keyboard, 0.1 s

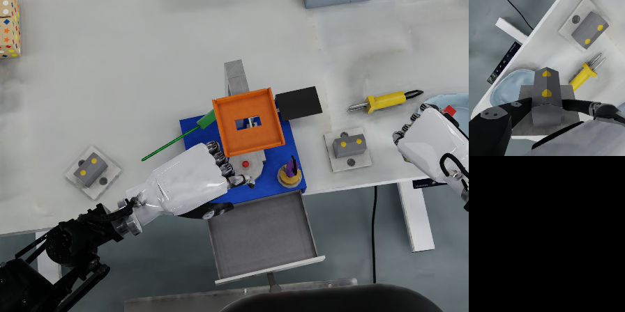R 293 1020 318, 6 96 28, -74 -15 65, 27, tips -15 120 192, -16 175 201, -26 128 150, -48 134 144, -69 139 137. L 10 1006 237, 76 63 -18, 62 -62 47, 44, tips 57 123 193, 60 189 202, 60 136 146, 80 139 136, 101 145 128. Camera 1181, 0 96 29, 100 0 0

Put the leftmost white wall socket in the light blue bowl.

R> d6 f7 e1 l1 x17 L> z5
